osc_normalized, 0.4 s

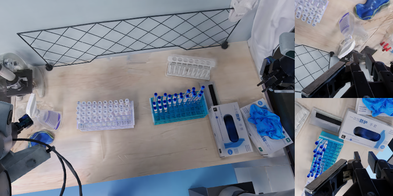R 390 -395 309, -10 23 -97, -92 -39 0, 22. L 339 381 373, 37 20 -91, -47 88 0, 20. Camera 171 30 979, 33 -4 -94, -14 -99 0

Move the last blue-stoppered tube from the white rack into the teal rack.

done
